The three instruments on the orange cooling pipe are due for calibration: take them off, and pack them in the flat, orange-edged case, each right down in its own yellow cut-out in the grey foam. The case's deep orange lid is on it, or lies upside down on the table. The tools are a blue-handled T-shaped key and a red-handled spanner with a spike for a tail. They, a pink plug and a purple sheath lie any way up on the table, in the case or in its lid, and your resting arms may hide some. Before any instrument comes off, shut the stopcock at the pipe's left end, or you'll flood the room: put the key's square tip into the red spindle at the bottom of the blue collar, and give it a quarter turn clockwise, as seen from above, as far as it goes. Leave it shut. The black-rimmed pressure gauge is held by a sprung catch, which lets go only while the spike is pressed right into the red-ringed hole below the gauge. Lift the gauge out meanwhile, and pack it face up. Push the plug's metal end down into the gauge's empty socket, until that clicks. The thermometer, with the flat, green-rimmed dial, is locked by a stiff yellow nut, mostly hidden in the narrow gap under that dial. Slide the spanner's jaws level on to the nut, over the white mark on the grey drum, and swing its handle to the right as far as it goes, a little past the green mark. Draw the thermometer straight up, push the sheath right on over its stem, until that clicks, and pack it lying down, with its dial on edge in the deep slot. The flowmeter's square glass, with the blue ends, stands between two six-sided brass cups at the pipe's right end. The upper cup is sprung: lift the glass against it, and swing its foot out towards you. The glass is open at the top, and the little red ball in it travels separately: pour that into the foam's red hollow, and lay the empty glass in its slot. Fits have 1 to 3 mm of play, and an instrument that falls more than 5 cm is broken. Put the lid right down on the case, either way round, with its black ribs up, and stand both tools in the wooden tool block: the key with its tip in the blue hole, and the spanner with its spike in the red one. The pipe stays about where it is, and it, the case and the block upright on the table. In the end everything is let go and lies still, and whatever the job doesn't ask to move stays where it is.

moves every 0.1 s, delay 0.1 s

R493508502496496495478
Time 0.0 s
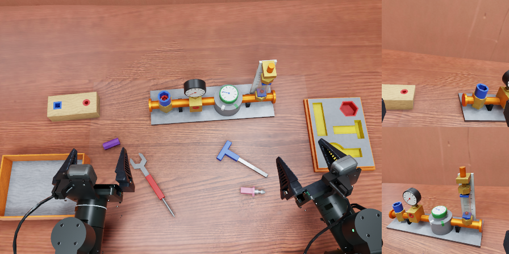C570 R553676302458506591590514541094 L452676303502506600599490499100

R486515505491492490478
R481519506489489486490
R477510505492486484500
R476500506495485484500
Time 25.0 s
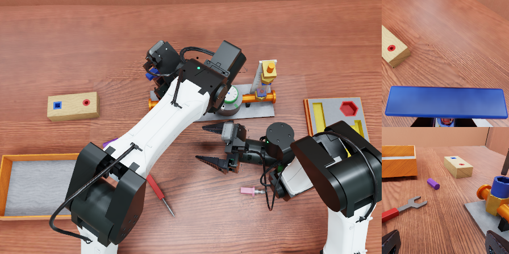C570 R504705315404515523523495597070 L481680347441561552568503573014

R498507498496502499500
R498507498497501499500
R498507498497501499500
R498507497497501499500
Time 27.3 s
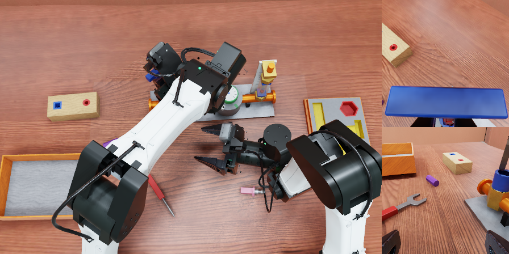C570 R503706315404517524524498597070 L481682346440561551567505574014

L508494502502501498490
L507493502502501498490
L507493502502501498490
L507494502502501498490
L507494502502501498490
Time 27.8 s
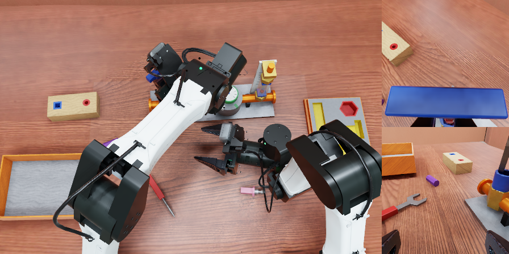C570 R503706315404517524524498597070 L481681346440562551567504574014

L505495501
L503497501
L501498501
L501498500
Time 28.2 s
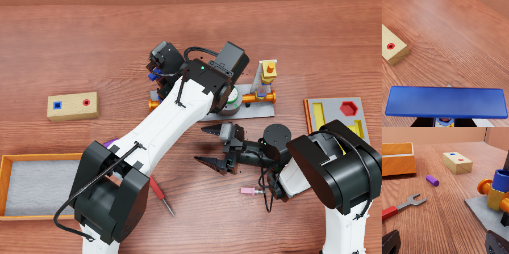C570 R503706315404517524524498597070 L483681347441562552568503573014

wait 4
L499501500
L499502500
L498504500
L497506499
L497508499
L497510499
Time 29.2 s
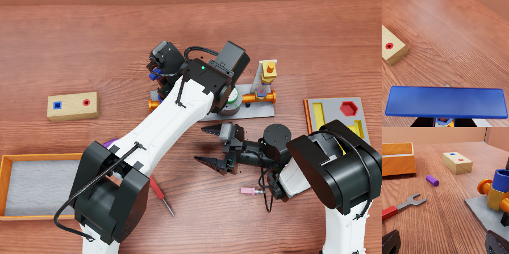C570 R503706315404517524524498597070 L483681347442562553568501573014

L496512498
L496514498
L496512497
L496510497
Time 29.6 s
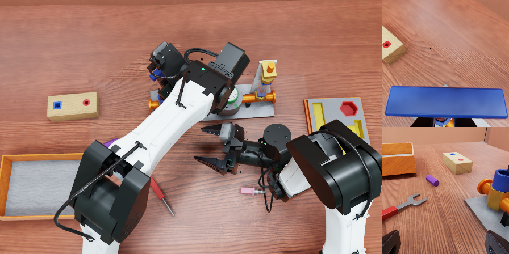C570 R503706315404517524524498597070 L483682347442562553568501573014

L496509497
L496509497
L496509498
L497506498
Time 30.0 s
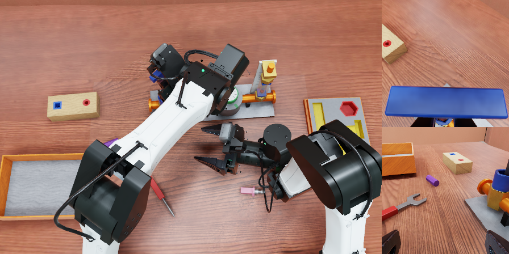C570 R503706315404517524524498597070 L483683346441562553568502573014

L498504499
L498502500
L498501501
hold
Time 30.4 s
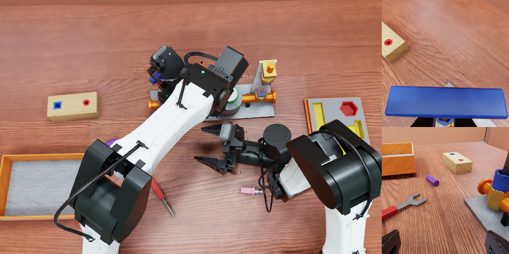C570 R503706315404517524524498597070 L483684346441562552568502573014

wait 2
L500502500
L500502499
L499503499
L499503500
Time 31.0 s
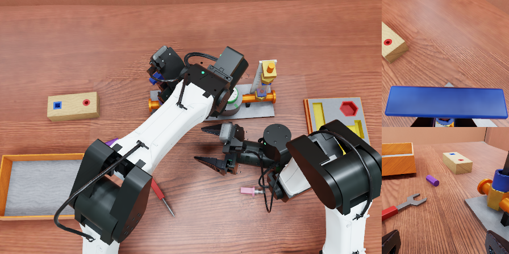C570 R503706315404517524524498597070 L482685346441562552568503573014

L499503500
L500503500
L500504500
L500504500
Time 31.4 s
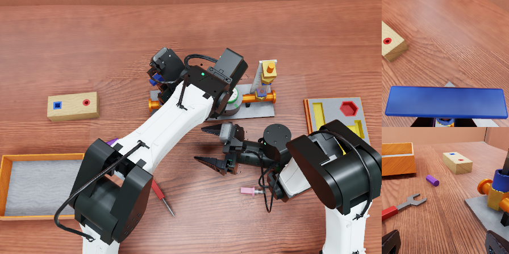C570 R503706315404517524524498597070 L482686346441562552568503573014

L500505500
L500506500
L500507501
L500508501
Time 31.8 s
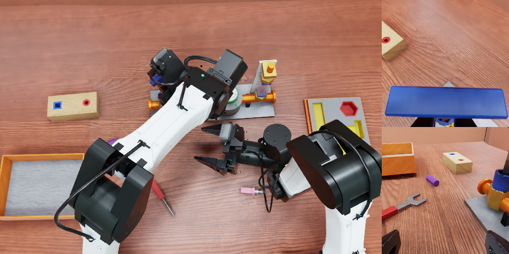C570 R503706315404517524524498597070 L483687346441561553568502573014

L500507500
L500504499
hold
hold
